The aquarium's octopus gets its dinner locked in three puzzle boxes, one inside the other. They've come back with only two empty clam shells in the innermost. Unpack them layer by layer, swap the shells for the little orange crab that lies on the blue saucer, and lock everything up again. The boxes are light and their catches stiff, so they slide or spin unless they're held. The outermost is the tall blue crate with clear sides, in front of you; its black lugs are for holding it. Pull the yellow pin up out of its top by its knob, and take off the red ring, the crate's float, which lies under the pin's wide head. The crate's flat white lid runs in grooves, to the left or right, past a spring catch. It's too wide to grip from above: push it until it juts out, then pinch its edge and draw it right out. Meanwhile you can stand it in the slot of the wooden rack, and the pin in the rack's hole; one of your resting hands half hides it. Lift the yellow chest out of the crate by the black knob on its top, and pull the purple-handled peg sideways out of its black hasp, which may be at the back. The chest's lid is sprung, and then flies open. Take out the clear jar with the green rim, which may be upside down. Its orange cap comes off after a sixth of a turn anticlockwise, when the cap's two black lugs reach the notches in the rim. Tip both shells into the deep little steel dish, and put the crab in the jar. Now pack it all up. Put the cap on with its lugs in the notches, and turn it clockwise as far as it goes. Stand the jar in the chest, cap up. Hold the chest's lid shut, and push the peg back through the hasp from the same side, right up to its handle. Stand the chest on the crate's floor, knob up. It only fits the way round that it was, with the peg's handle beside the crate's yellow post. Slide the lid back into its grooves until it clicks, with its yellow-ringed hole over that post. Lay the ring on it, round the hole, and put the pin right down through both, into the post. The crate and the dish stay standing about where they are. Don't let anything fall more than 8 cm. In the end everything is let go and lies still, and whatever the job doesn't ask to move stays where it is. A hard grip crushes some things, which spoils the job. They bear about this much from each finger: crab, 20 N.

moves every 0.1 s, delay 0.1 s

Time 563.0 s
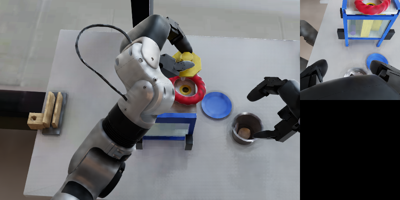C562 R549659325425566499499501600070e578622262 L515628336566575499500502600019e478628288

L503506500
L503507499
L503505499
L503501499
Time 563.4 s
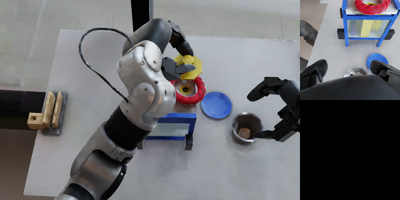C562 R549659325425566499499501600070e578622262 L515631336565576499500502600019e479629288

L503499500
L502499499
L502500499
L502499499
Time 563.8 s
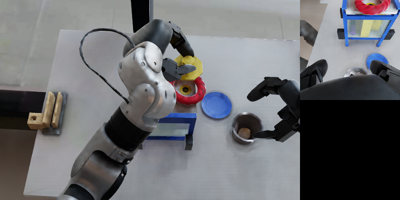C562 R549659325425566499499501600070e578622262 L516631336566575499500502600019e479630287

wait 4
L501504500
L501509500499500499490
L501512500
L500512500
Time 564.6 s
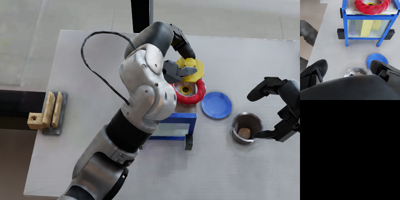C562 R549659325425566499499501600070e578622262 L516633336567575498500503600019e479631287

L500512500
L500512500
L501512500
L501512500
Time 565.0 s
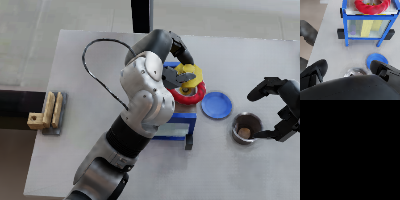C562 R549659325425566499499501600070e578622262 L516638336567574498500503600019e479634285

L500511500
L500510500
L500508500
L500508500
